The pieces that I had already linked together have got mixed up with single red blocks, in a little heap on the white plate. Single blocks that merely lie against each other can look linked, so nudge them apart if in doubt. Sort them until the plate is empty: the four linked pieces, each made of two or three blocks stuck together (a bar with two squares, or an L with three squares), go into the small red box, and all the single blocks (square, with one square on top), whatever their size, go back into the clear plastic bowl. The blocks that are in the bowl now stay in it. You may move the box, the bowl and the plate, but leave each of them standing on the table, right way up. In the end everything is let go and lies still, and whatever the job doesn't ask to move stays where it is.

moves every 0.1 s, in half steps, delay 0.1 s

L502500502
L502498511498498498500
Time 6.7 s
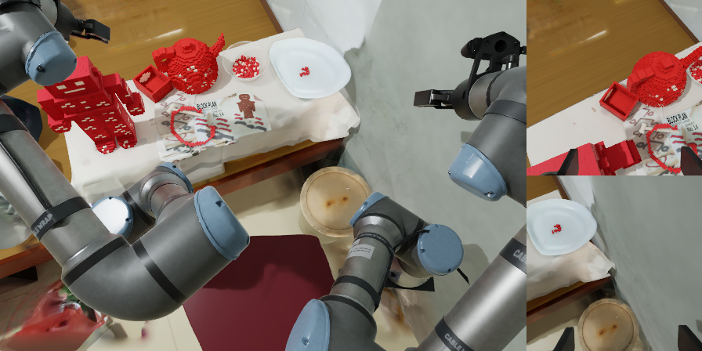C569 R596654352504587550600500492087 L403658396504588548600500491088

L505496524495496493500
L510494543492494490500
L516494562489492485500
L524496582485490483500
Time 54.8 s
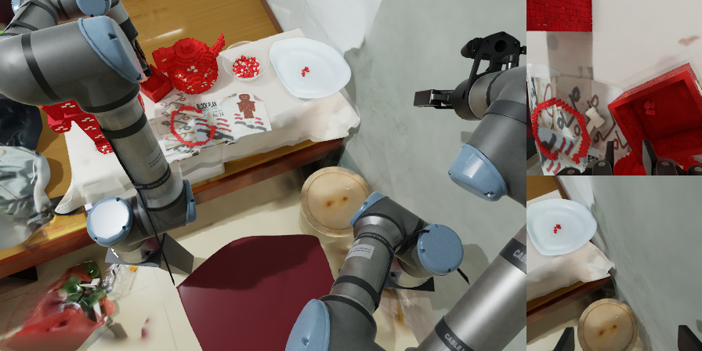C569 R596654352504587550600500492087 L411729430530590467470541586028

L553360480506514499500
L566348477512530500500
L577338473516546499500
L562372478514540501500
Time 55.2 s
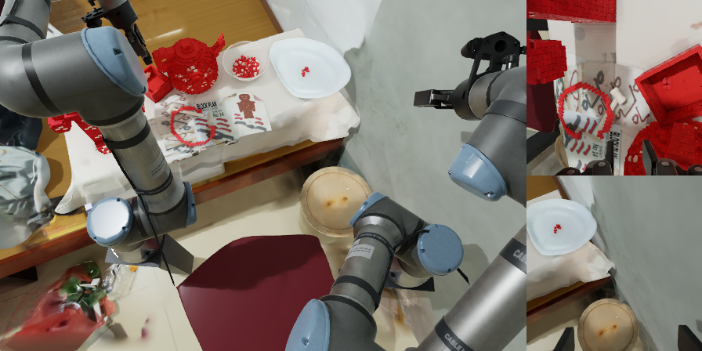C569 R596654352504587550600500492087 L418713428528591468476539589028

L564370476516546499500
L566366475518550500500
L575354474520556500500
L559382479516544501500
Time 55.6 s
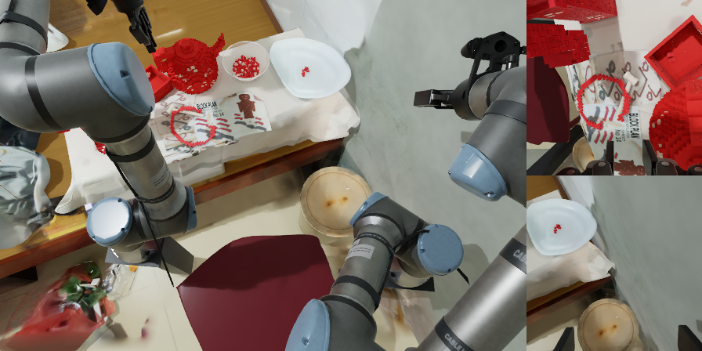C569 R596654352504587550600500492087 L426697426521593469494533594028

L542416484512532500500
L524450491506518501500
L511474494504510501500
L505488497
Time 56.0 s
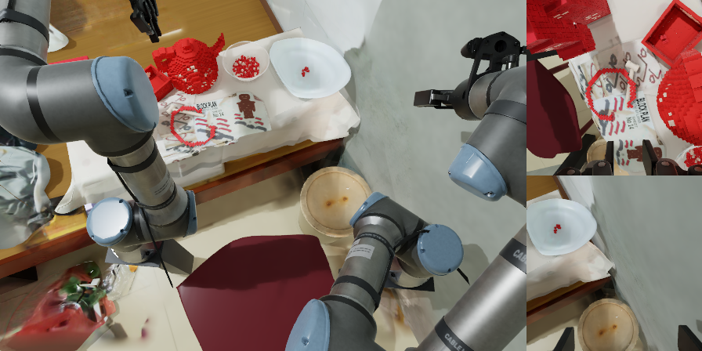C569 R596654352504587550600500492087 L431687424517594471507528596028

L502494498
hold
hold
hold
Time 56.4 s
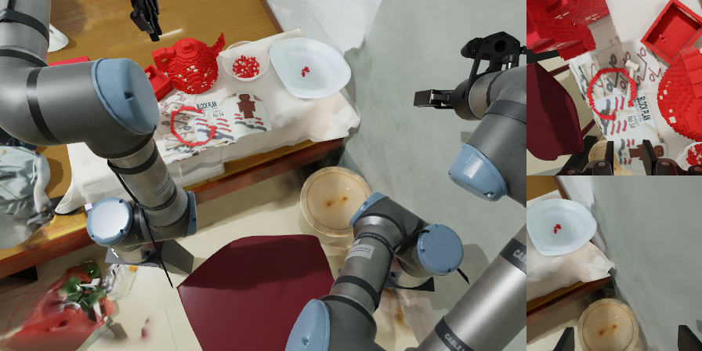C569 R596654352504587550600500492087 L431686423517594471508528596028

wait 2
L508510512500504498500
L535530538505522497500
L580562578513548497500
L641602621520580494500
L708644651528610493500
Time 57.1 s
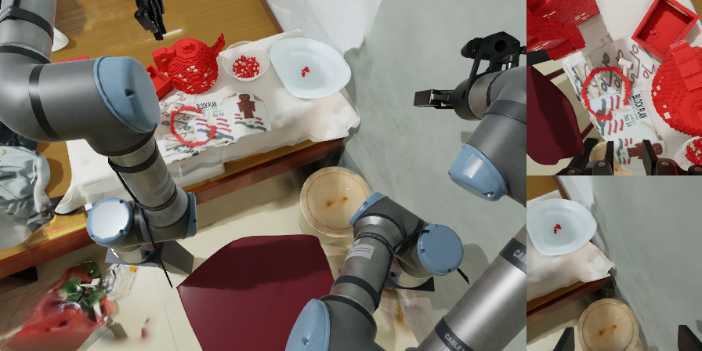C569 R596654352504587550600500492087 L437690429514595473519524595028

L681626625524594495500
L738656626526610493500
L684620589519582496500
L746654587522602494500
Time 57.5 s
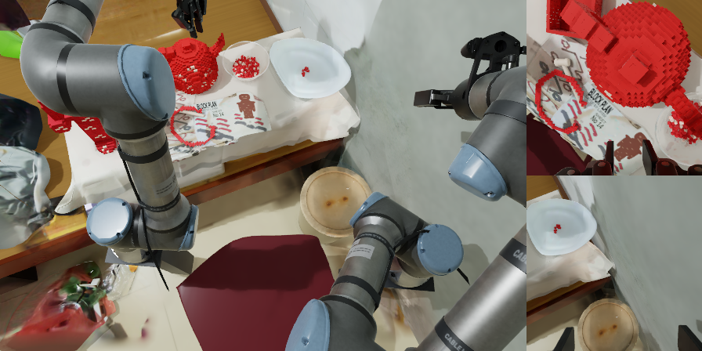C569 R596654352504587550600500492087 L461706445506598479559513580028

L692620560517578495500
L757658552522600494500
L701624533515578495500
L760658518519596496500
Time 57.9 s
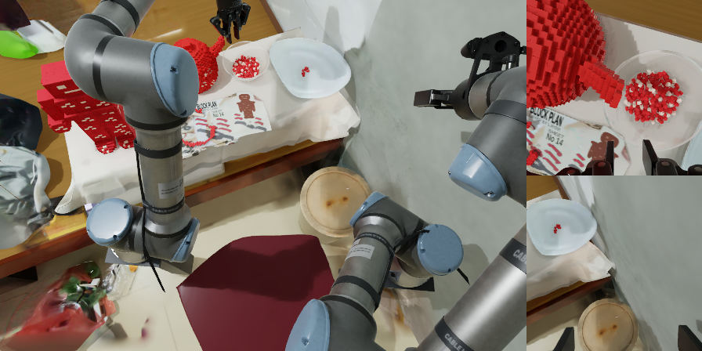C569 R596654352504587550600500492087 L487722453502599486584506554028

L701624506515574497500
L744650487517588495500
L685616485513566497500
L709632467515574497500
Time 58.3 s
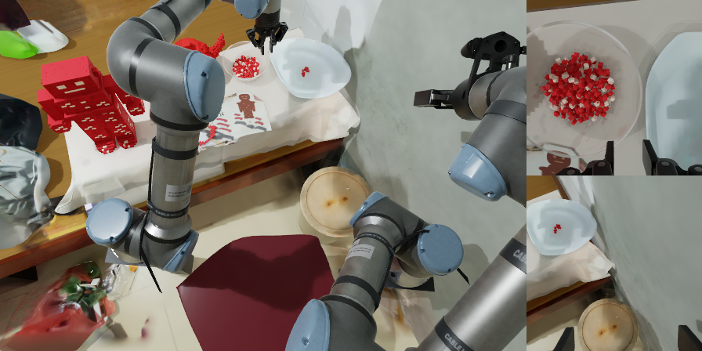C569 R596654352504587550600500492087 L514738454500600493597502523028

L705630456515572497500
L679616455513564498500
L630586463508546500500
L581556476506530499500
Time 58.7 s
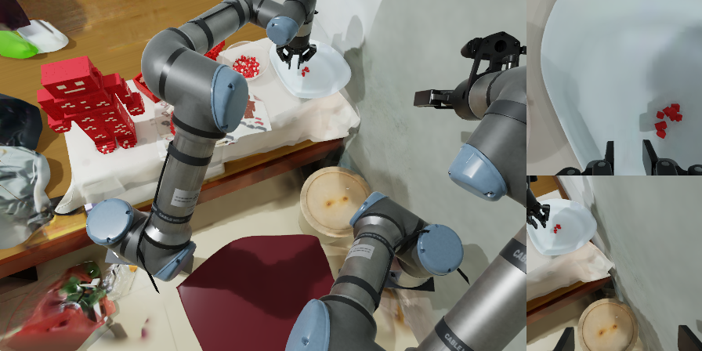C569 R596654352504587550600500492087 L537752450500600499600500495028

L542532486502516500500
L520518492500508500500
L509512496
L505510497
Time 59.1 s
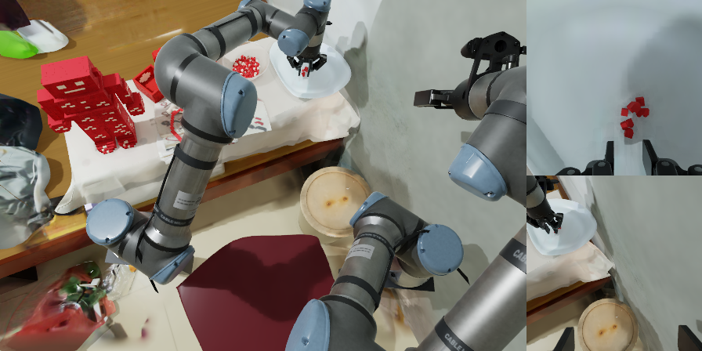C569 R596654352504587550600500492087 L542755448500600500599500489028

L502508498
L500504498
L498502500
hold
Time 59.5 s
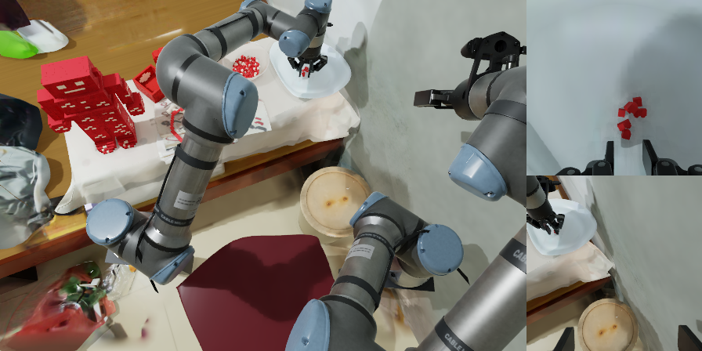C569 R596654352504587550600500492087 L542756448500600500599500488028

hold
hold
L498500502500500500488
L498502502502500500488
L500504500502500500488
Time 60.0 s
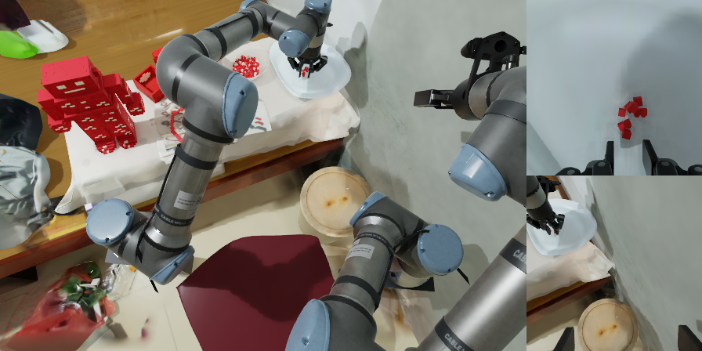C569 R596654352504587550600500492087 L542756448500600499599500488028

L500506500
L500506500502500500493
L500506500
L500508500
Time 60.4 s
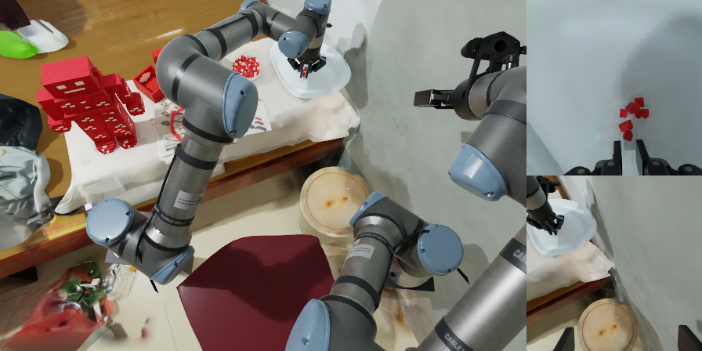C569 R596654352504587550600500492087 L542757448500600500599500488016

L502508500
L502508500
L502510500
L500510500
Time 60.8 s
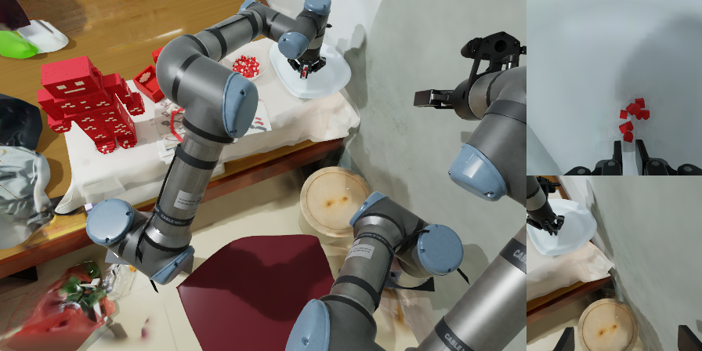C569 R596654352504587550600500492087 L542757448500600500599500488016

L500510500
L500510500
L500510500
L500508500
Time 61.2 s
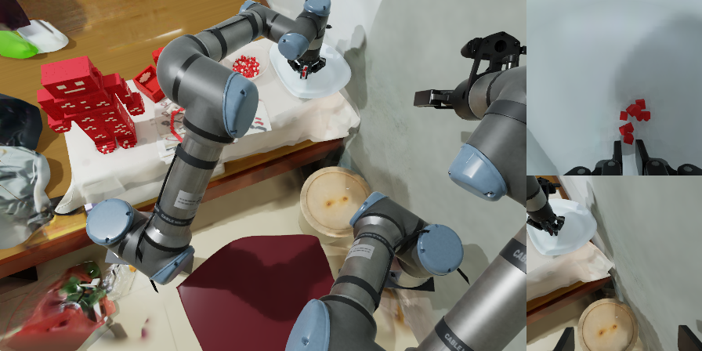C569 R596654352504587550600500492087 L542758448500600500599500488016

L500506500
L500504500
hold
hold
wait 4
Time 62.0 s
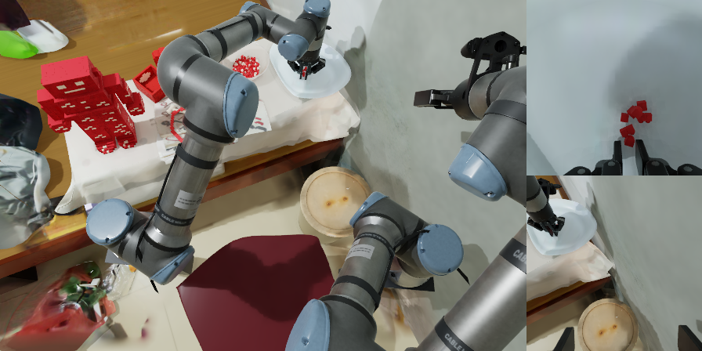C569 R596654352504587550600500492087 L542759448500600500599500488016

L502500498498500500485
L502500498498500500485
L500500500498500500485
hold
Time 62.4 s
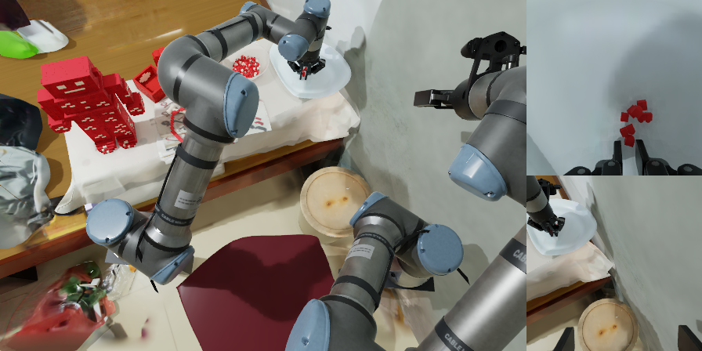C569 R596654352504587550600500492087 L542759448500600500599500488009

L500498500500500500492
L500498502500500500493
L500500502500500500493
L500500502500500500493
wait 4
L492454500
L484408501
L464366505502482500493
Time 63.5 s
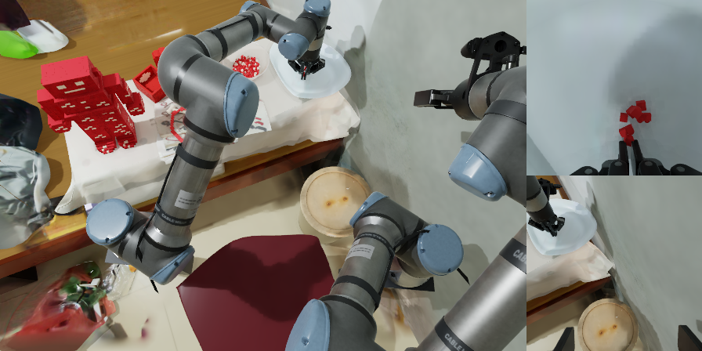C569 R596654352504587550600500492087 L541758448499600499599500488007

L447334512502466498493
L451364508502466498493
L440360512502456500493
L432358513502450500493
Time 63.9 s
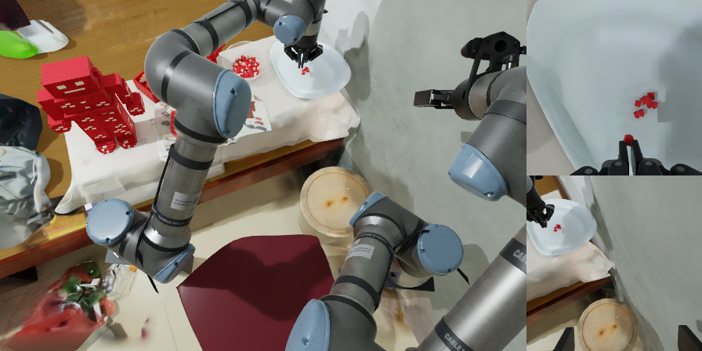C569 R596654352504587550600500492087 L536741449500600499600500500007

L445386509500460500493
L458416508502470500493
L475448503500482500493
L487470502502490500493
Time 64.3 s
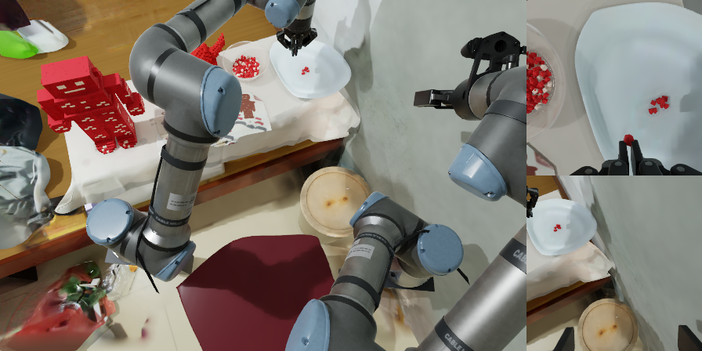C569 R596654352504587550600500492087 L530729450500600499599500516007

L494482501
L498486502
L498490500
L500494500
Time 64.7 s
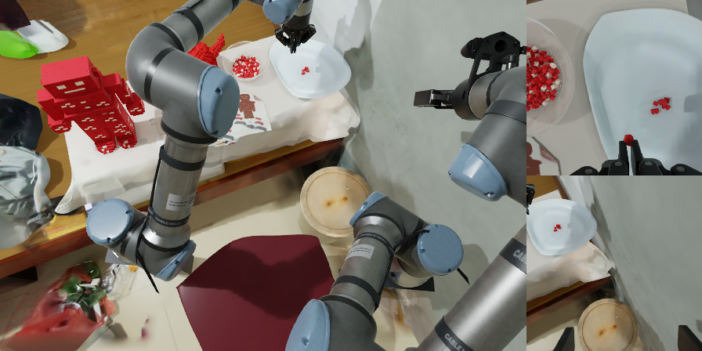C569 R596654352504587550600500492087 L529727450499600500598501518007

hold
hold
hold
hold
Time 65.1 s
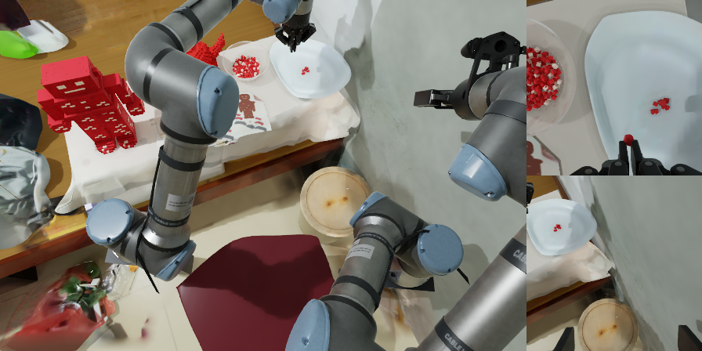C569 R596654352504587550600500492087 L529726450499600500598500518007

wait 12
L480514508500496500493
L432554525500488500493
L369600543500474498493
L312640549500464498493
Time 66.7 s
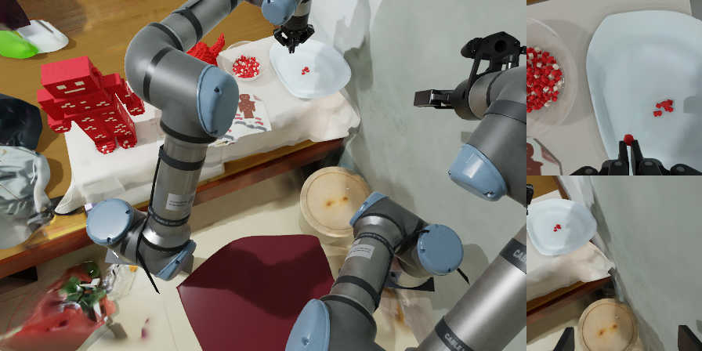C569 R596654352504587550600500492087 L525731452499600500598501521007

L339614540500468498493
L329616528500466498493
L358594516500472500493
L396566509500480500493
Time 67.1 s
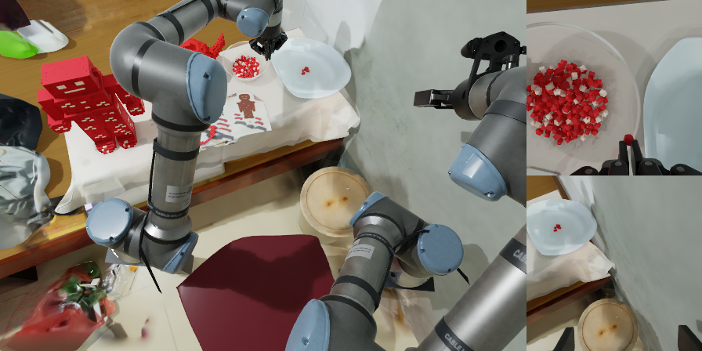C569 R596654352504587550600500492087 L504747457500600499594500534007

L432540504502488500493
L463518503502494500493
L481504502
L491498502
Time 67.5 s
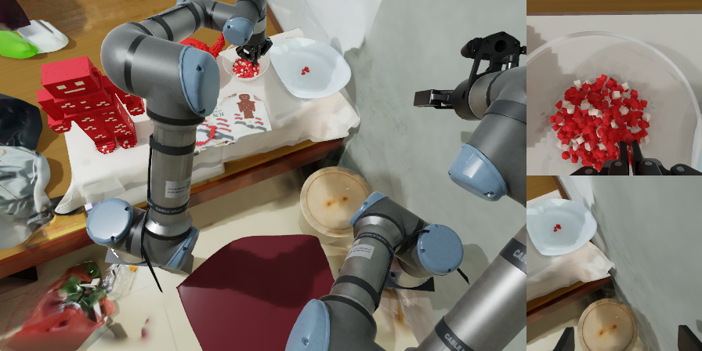C569 R596654352504587550600500492087 L496752457500600499592500539007

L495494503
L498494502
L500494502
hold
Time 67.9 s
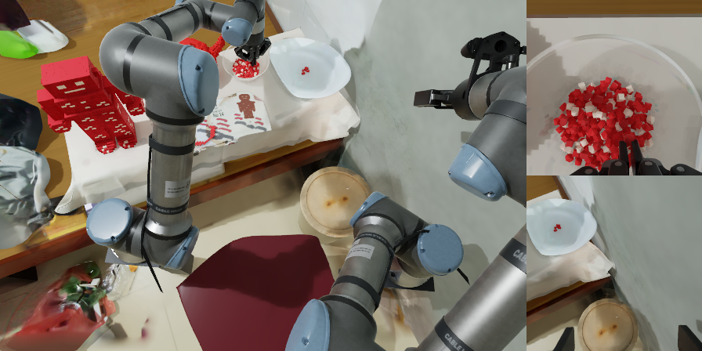C569 R596654352504587550600500492087 L495752457500600500592500539007

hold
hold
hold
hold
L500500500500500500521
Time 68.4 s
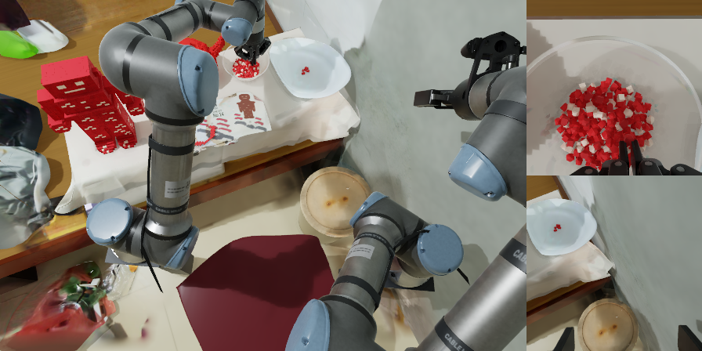C569 R596654352504587550600500492087 L495751457500600500592500539007

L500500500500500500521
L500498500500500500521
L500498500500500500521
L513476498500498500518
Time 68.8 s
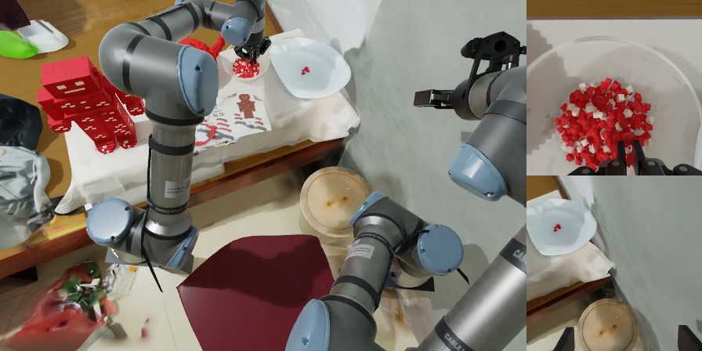C569 R596654352504587550600500492087 L495751457500600500592500539027

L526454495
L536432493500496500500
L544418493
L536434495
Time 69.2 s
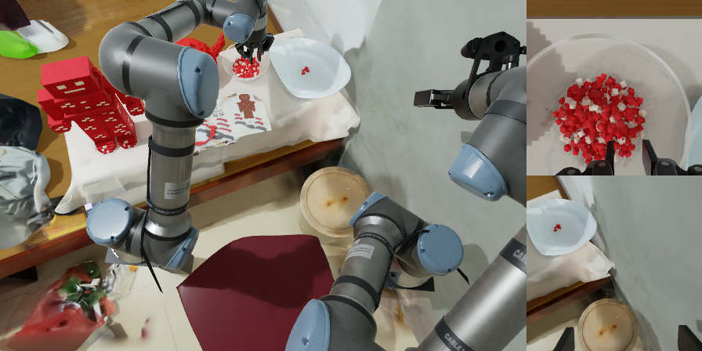C569 R596654352504587550600500492087 L499746457500600500592500540029

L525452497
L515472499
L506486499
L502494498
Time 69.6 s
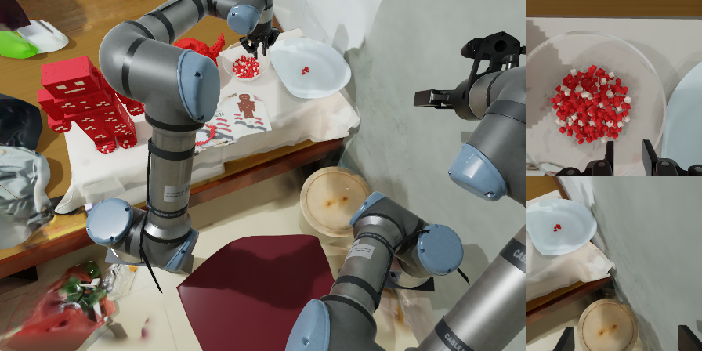C569 R596654352504587550600500492087 L502740456500600500591500541029

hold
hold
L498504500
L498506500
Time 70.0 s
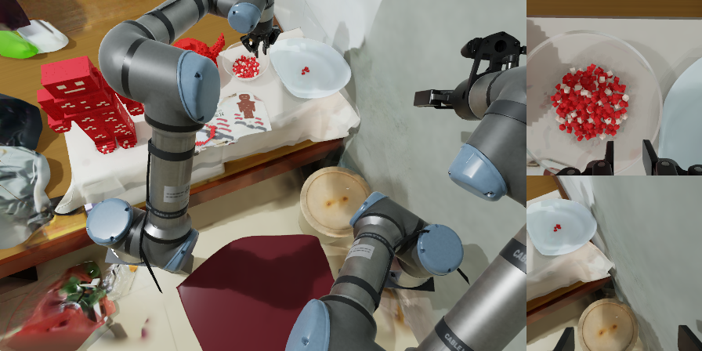C569 R596654352504587550600500492087 L502739456500600500591500541029

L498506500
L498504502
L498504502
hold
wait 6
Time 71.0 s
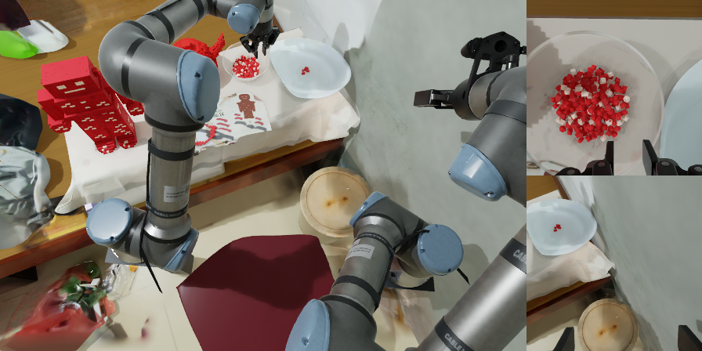C569 R596654352504587550600500492087 L502740456500600500591500541029

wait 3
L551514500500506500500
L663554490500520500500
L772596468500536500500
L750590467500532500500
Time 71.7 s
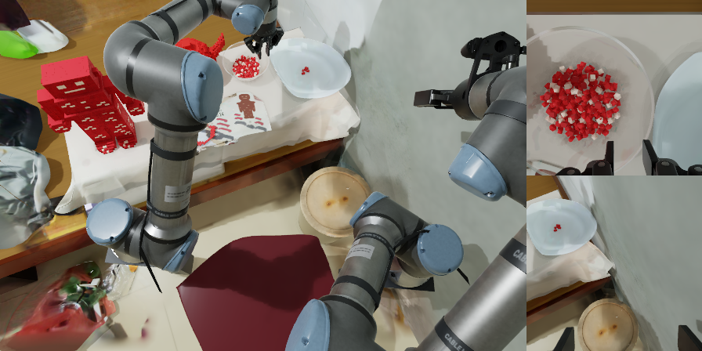C569 R596654352504587550600500492087 L512743456500600500593500537029

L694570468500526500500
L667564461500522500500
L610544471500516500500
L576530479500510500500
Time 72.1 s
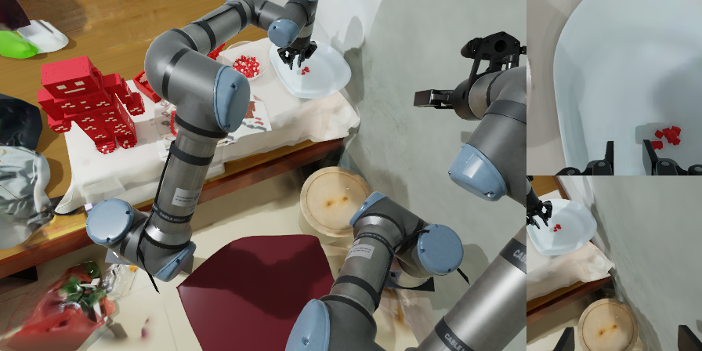C569 R596654352504587550600500492087 L537752452500600500597500526029

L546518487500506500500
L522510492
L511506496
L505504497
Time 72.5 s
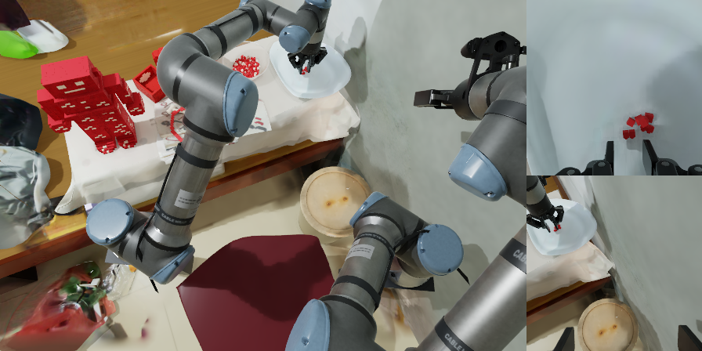C569 R596654352504587550600500492087 L542754451500600500597500523029

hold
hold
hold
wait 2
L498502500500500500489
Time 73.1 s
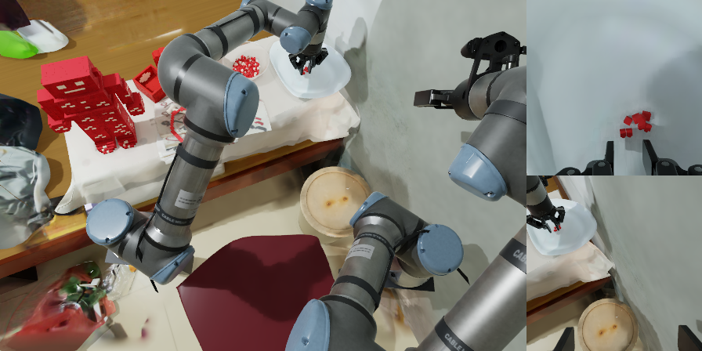C569 R596654352504587550600500492087 L543755450500600500597500523029

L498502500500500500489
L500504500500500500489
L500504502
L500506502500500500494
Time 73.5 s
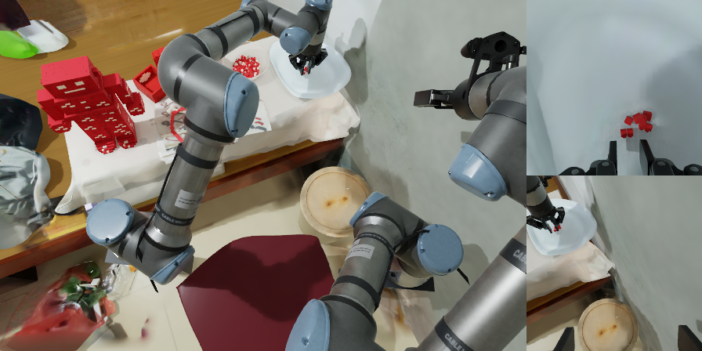C569 R596654352504587550600500492087 L543755450500600500597500523017

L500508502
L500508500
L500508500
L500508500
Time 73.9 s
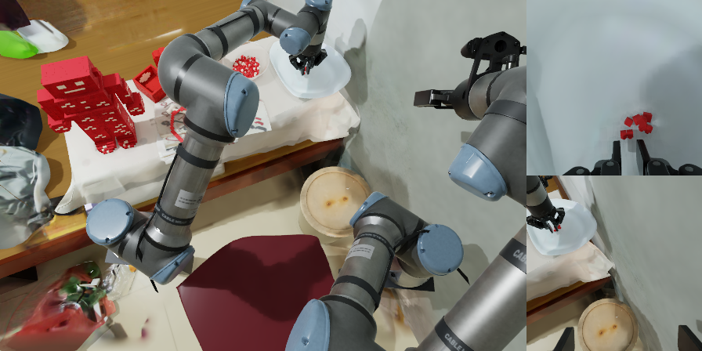C569 R596654352504587550600500492087 L542756450500600500597500523017

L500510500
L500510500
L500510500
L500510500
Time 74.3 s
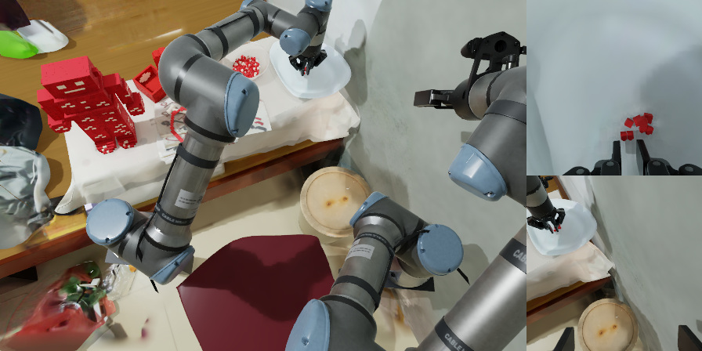C569 R596654352504587550600500492087 L542757450500600500597500523017

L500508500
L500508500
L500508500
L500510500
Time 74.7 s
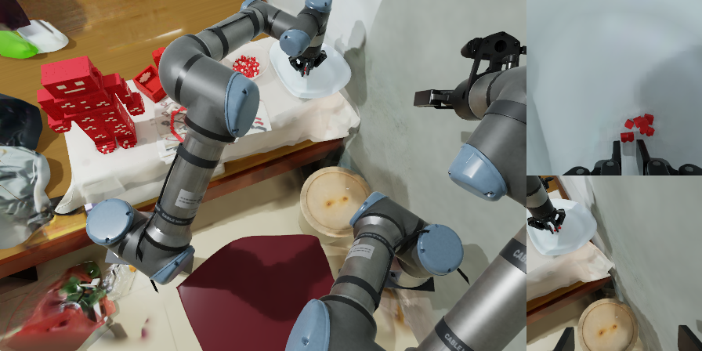C569 R596654352504587550600500492087 L542757450500600500597500523017

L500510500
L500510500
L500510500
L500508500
